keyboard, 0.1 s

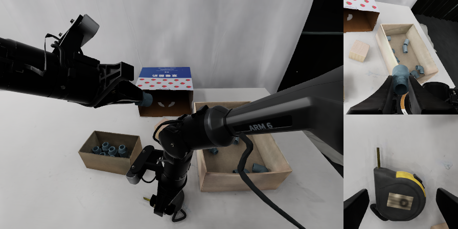R -11 445 227, -11 99 4, 36 0 93, 90. L -77 178 277, 63 58 52, 78 -49 -39, 18. Camera 482, -1 63 77, 100 1 0

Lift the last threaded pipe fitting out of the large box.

R> d11 r24 w13 e3 j2 x42 L> a10 f18 w8 k4 j4 x18
